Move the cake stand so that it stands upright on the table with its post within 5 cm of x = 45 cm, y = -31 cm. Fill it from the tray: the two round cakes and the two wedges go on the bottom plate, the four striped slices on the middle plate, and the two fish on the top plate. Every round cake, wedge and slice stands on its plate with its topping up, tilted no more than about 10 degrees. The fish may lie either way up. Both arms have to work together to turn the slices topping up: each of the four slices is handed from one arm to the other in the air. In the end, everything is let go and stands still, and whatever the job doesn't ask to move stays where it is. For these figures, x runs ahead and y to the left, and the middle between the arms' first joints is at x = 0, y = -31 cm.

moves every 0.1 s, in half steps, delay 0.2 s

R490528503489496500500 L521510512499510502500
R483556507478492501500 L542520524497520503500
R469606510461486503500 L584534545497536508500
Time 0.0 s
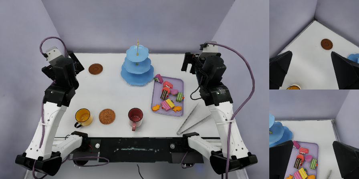C559 R580638378509517598599493492093 L419645370450523583582483554093

R459646513445480504500 L615534563499550508500
R448676513434476506500 L649538577503562510500
R442684509428472506500 L664534583505570508500
R442674507431474507500 L673532586507574509500
R443660505437474509500 L677526586510576508500
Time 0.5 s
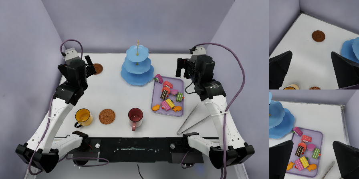C559 R575659380500542591600492503093 L436655378470527591594491534093

R456618499452480508500 L682504589515578505500
R467580497468486507500 L687486589520580503500
R479538493483492505500 L687484589521580501500
R488514493492496504500 L685476588522582499500
R493506495 L661470573520572497500
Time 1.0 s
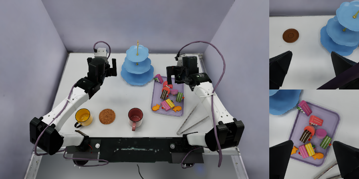C559 R567684382489570570598499517093 L467669393510533594599498490093

R493506495 L635472555518562496500
R495504496 L593462531519544494500
R494504498 L563448519520530492500
R496504499 L538438512520518490500
R496502499 L527434514520512490500
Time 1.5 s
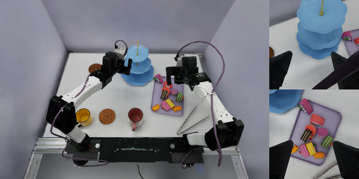C559 R567685381488571569598500518093 L490678404541535584590499456093

L522438514520508492500
R496498501 L519442513517506493500
R497496501 L517444512517506493500
R499496502 L517444512515506493500
R499496502 L515452512515504493500
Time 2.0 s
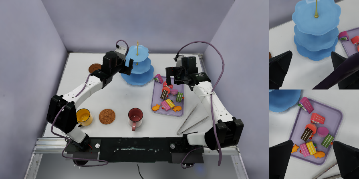C559 R566686381487572568598500518093 L493676405545533583588499452093

R499496502 L510468508510502495500
L506490502
hold
L498506499
L498506499
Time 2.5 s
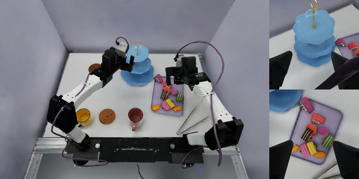C559 R566686381487572568598500518093 L495669406548525584587500451093

L498506499
L498506499
L498504499
L498504499
L498504499
L498504499
L498504499
L498504499
L498504499
L498504499
L498504499
L498504499
L498504499
R513510498503512499460 L504500508500500500460
R525520494504522495460 L509494516500500500460
R547556477498544493466 L520496533498500499460
R566592460493562491493 L530494547497500501486
R581616446490578488500 L538492559497500501490
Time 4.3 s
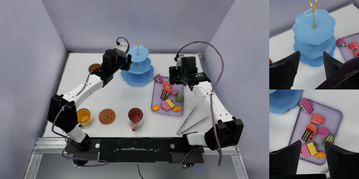C559 R567687381490572568599500514053 L495670407548526584587500451052

R589622447492584487500 L541494562
R576614460494572487500 L542498560
R561604471497558490500 L539500557
R543574486500538494500 L534502553
R532556493500524494500 L531504550
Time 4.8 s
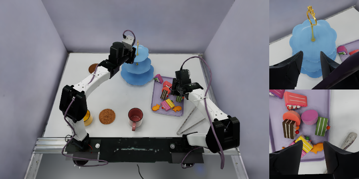C559 R577709371519580558597493478048 L503670420548527583587500450041

R525534494500516494500 L528504546500500500500
R525520496502512494500 L529504544503500499500
R524516492500510494500 L524504539
R525518490498508493500 L521502535
R524518487496508492500 L516498525
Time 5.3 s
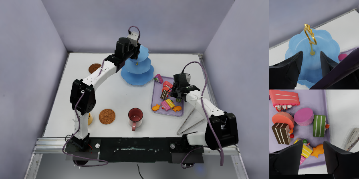C559 R579715371524579556595494468048 L509672430548527583587500450041

R524520485496508492500 L512496515
R522516487496506492500 L504494506
R516510491498506495500 L502492501
R507502498 L502490501
L502490501
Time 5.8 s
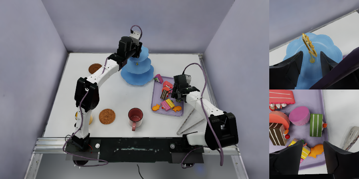C559 R581718369527580554594491466048 L512674434548526583587500450041

L502490501
L502492501
hold
hold
hold
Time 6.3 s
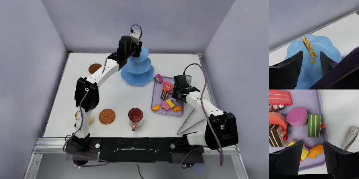C559 R582718369529579554593490465048 L512672434549525584586500450041

hold
hold
hold
hold
hold
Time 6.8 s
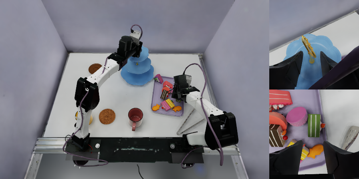C559 R582718369529579554593490465048 L512673434549526583586500450041

R500504500503500499500 L500498500500500500460
R501508503 L500498500500500500460
R504520501506502496500 L500498500500500500473
R504530501506502494500 L497502501501498503494
R506540502506504494500 L497502501501498503494
R504540506506502496500 L497502503501498503494
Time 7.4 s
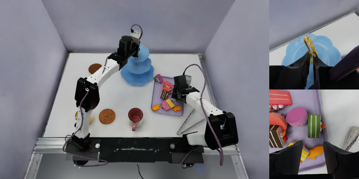C559 R582719369529578555593490464048 L513672434549526583586498449007

R505538510508502496500 L493498502
R506536513507500498500 L491496501
R506532513507500498500 L478460496504500499494
R508528513507500498500 L467426490508500496494
R507520511 L464436476505502498494
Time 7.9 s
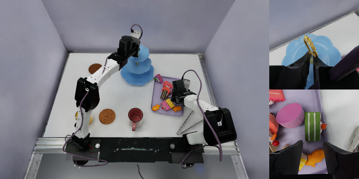C559 R583728368532578554592489463048 L513672434549526583586498449007

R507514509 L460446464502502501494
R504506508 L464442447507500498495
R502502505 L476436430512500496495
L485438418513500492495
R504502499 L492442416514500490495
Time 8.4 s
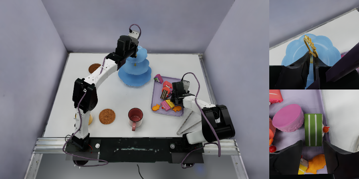C559 R584732370532576556592490461048 L509672431548529583587499450006

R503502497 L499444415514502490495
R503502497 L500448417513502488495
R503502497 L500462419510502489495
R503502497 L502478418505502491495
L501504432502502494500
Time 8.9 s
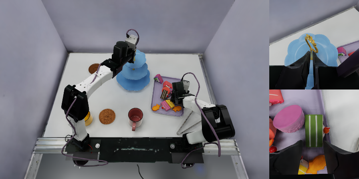C559 R584732370532576557592490462048 L506668417547527584587501451003

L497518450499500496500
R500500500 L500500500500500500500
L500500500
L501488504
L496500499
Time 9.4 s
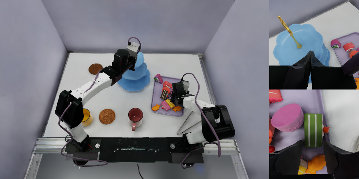C559 R584732370532576557592489463048 L508670407549528583586502449000

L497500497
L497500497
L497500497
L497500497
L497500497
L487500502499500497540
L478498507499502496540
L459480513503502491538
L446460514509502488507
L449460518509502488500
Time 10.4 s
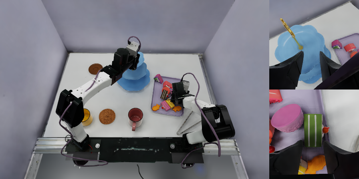C559 R584732370532576557592489463048 L506671408548529583586502449040

L459464519509502488500
L491476531506504489500
L515494542503506492500
L532502548502506494500
L540506555501506496500
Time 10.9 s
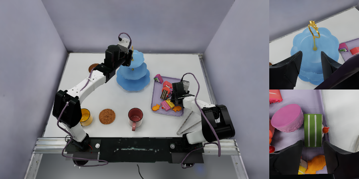C559 R584732370532576557592489463048 L497668413546525585588500452044

L534508546501504496500
L533502539501504496500
L524500528501504496500
L522500521
L517496512
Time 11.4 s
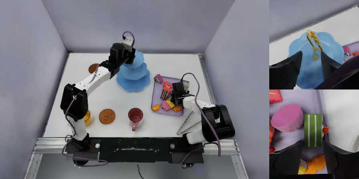C559 R584732370532576557592489463048 L501673422546527584588500452044

L514490507501504496500
L514486507503504497500
L514484507504504495500
L514484507504504495500
L514486507502504494500
L513486505501504496500
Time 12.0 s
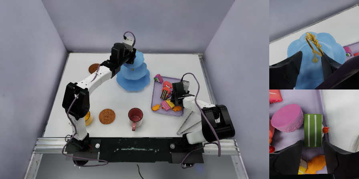C559 R584732370532576557592489463048 L502675423546528584588500452044

L510490502
L505496498
hold
hold
hold
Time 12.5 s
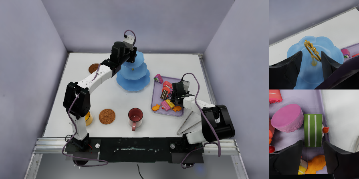C559 R584732370532576557592489462048 L504673424548526584587500450044

hold
L498502499500500500460
L498504499500500500460
L498504499500500500468
L499506497498500499488
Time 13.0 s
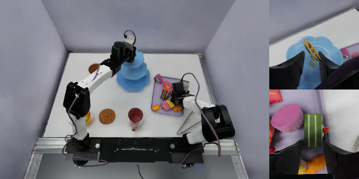C559 R584732370532576557592489462048 L504673424548525584587499450023

L499508496496500499490
L501510496494500498493
L499510496496500501495
L499510496
L499510496
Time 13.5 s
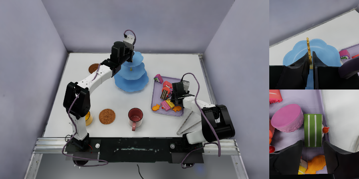C559 R584732370532576557592489462048 L504672424548524584587500450005

L499510496
L499510496
L499510497
L499510497
L499508497
L499508497
L499508497
L499502496
L498498495495500502496
L497470484498500499496
L495442473503500499496
L498460453497498501496
L500476441497498503496
L507472434504498501496
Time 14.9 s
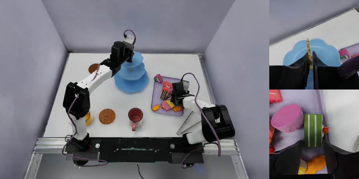C559 R584732370532576557592489462048 L503672423548526584587498451005

L509466435509498499496
L509472446511498498496
L510478455511498498496
L506486470510498497496
L502494482508498496496
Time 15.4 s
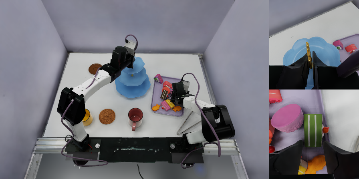C559 R584732370532576557592489462048 L505673411549530582586498450005

L501494492508498496496
L501494496508498496496
L504494499505498498496
L504496501
L504494501
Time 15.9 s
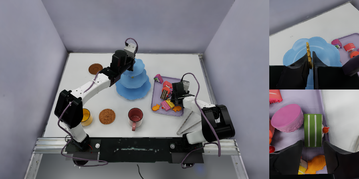C559 R584732370532576557592489462048 L505673408549528583586499450005

L504496501
L504496501
L504496501
L504496501
L501494503
L501496503
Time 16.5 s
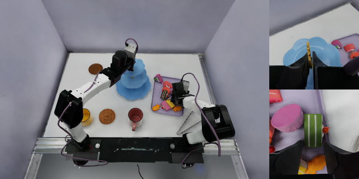C559 R584732370532576557592489462048 L506673407548527583587499450005

L501496503
L501496503
L502496501
L501496503
L501496503
L502496501
L502496501
L501496503
L501496503
L501496503
L501496503
L499496502
L499496502
L501496503
L501496503
L499496502
L499496502
L501496503
R501500498500500500460 L499496502502500501540
R501500498500500500460 L501496503502500501540
R501500498500500500464 L500496500502500501535
R500500500500500500469
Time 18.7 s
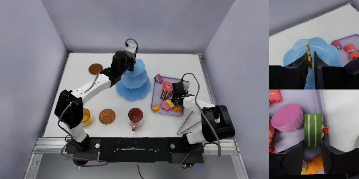C559 R584732370532576557592489462034 L506673407548526584587499450026

R500500500500500500470
R500500500500500500470
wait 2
R500498500
R496476505 L493502495
R495454509502498501490 L491502490
R489430507 L486502480
R483406507 L479500469497500501500
R473394503505492498490 L471490456497500501500
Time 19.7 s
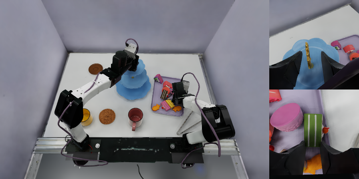C559 R584731369533576556592488463031 L506673407548526584587499450045

R469394493502484494490 L466474447499500502500
R448414473504462484490 L464470440
R432430458504442476490 L464476440
R399426455518414468490 L473490435491508501500
R382424455528396463490 L480500431485514501500
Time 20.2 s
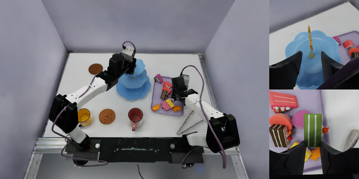C559 R578715370527573563595489471031 L502672401548527583587499450045

R369424450533384461490 L490498416470530500519
R357416455539376463490 L500494400460544498519
R351410454541372464490 L514496362437562496514
R350408450541370462490 L521488335422574493500
R357408448543376464490 L529492315409586488500
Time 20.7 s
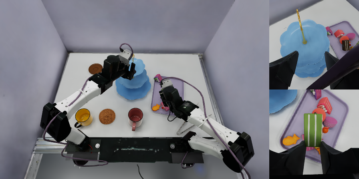C559 R554702359490559580590471532031 L501670388559535573579494439063

R362404448543380469490 L527506303397594486500
R392416463538406478490 L518536339395592483500
R418422479533428484490 L511556374395586483500
R448440490524454494490 L511556410417568483500
R464452493517470500490 L516538431437552479500
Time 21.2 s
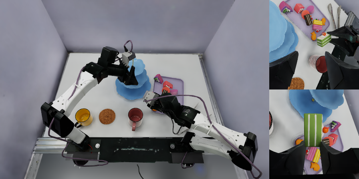C559 R533692350450552569544447572031 L507669366584551517542456421064

R470456495511480504490 L519506441463534480500
R474458497510486508490 L521484452481520482500
R474458497509488510490 L515474463490512488500
R475458497507488509490 L510478472491510490500
R477462498507490509490 L504482476490506492500
